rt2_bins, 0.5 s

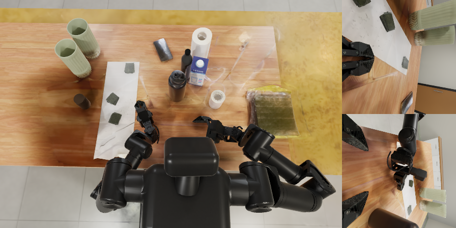R 263 -28 133, 20 83 -52, 97 -24 -1, 94. L 453 246 10, 83 38 -41, 42 -91 1, 0. Camera 6 41 1210, 30 1 -95, 2 -100 -1

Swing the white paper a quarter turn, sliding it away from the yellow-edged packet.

0 128 128 128 128 128 128 0 130 137 128 129 128 133 255
